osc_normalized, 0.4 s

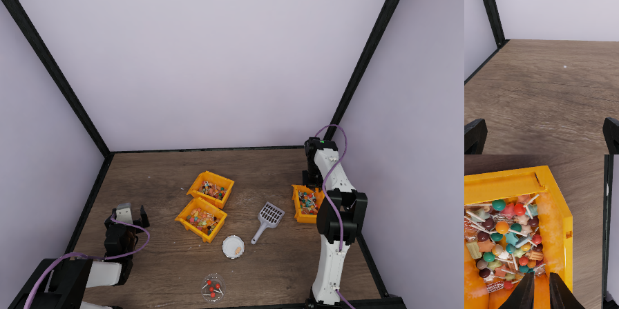R 413 -414 113, -6 -30 -95, -22 -93 30, 11. L 361 331 97, 95 21 -23, 20 -98 -5, 87. Camera -55 -30 873, 66 -5 -75, -5 -100 1

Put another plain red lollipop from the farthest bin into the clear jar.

[0.032, 0.034, -0.013, 0.045, -0.287, -0.714, 0.72, 0.000, 0.000, 0.000, 0.000, 0.000, 0.000, -1.00]
